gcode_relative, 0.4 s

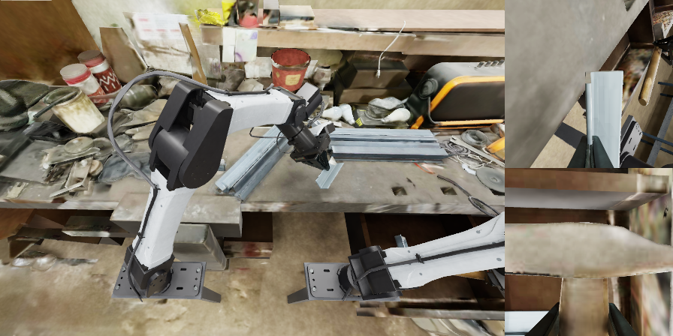R 21 -606 -31, -8 -29 -95, -99 8 6, 28. L 274 -198 101, -30 -68 -67, -41 -54 73, 3. Camera -62 3 561, 58 1 -81, 1 -100 0

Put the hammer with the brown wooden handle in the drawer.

T1 G91 G1 X-1.5 Y2.0 Z-90.4 A0.3 B0.2 C0.1 S3.4
T2 G91 G1 X-0.9 Y-11.2 Z-1.3 A-0.4 B1.5 C1.8 S0.0
